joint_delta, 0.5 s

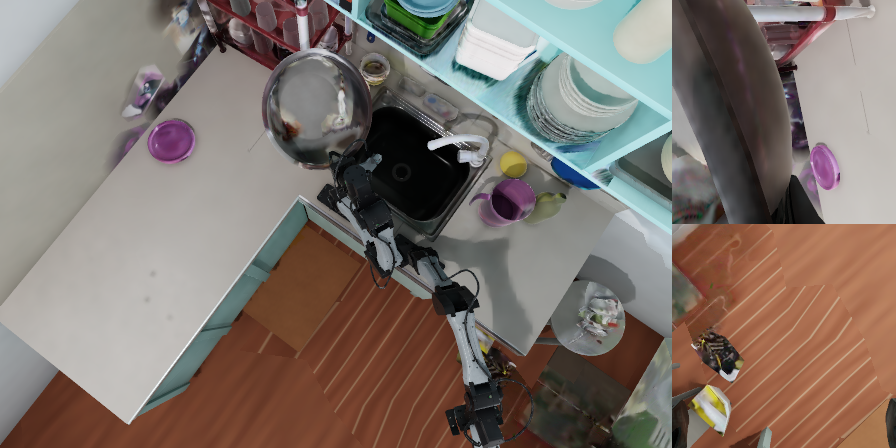R joints -132 121 123 -62 0 0, -344 -541 194, -32 -36 -88, -74 67 0, 98. L joints 66 25 83 -83 1 91, 35 225 365, 40 82 -41, -19 -37 -91, 4. Camera -307 -30 1656, 14 10 -98, 58 -81 0

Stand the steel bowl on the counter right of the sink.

L187481477497498501496
